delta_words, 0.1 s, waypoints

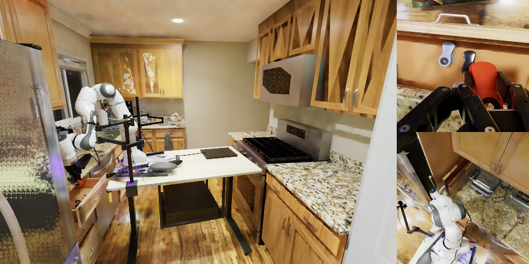R -800 613 1102, -1 97 26, 15 26 -95, 33. Camera 663, 0 24 97, 100 0 0

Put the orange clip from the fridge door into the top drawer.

R left 10 down 40 near 10 cw 2 tipleft 2 close 33
